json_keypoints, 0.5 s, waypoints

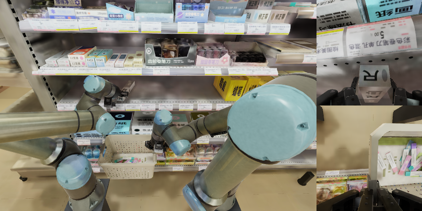R 214 -10 612, 20 13 -97, 0 99 13, 4. L 451 191 843, 76 -17 -62, 21 98 0, 51. Camera -342 -7 1316, 82 -3 -57, -2 -100 1
{"right": {"points": [189.7, -25.1, 728.9, 213.9, -22.0, 610.8, 213.9, 2.2, 613.9]}, "left": {"points": [359.8, 211.0, 918.1, 459.0, 225.9, 843.3, 443.9, 156.4, 843.3]}}

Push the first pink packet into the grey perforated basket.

{"right": {"points": [181.9, 2.1, 713.3, 206.6, 7.4, 595.5, 206.6, 27.3, 598.1]}, "left": {"points": [338.9, 215.4, 935.2, 439.8, 237.9, 860.5, 421.7, 153.8, 860.2]}}
